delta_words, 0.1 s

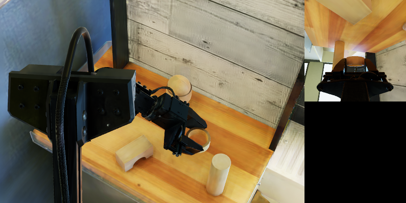R 70 606 385, 77 62 -14, 18 1 98, 40. Camera 681, 0 80 60, 100 0 0

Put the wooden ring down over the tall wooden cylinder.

R right 8 up 48 near 12 tipaway 2 cw 4 tipleft 6 close 40
